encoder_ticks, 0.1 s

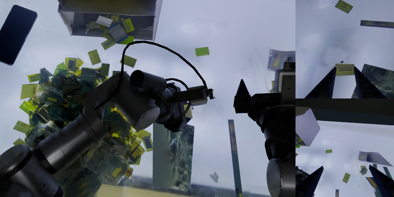R joints -10 -8 -8 -137 -13 86 -93, 442 -237 213, 81 8 -58, 12 -99 3, 103. L joints -47 15 -42 -70 52 59 123, 404 -83 12, 14 -55 -82, -97 -25 0, 42. Camera 186 7 1004, 24 2 -97, 9 -100 0
1929,1956,1961,484,1896,3027,985,103,1517,2219,1565,1247,2638,2714,3448,42

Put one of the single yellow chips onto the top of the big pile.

1929,1956,1961,484,1896,3027,985,103,1516,2225,1558,1248,2640,2711,3445,31
